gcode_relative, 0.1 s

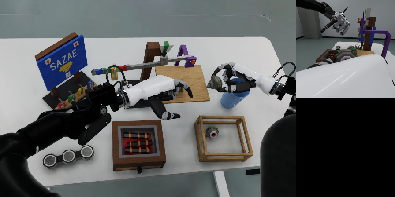R 480 -137 156, -19 98 2, 98 19 0, 43, tips -45 116 186, -46 178 203, -49 123 148, -68 130 137, -88 137 128. L 373 -5 203, -49 -83 -25, 75 -55 36, 57, tips 35 102 189, 37 191 199, 43 125 148, 65 130 140, 85 134 133. Camera 21 201 850, 50 -15 -86, -7 -99 13

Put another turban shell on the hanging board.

T1 G91 G1 X13.3 Y15.3 Z-2.1 A-7.6 B-3.4 C1.1 S0.0
T2 G91 G1 X0.3 Y0.2 Z-0.1 A0.0 B0.0 C0.0 S62.7
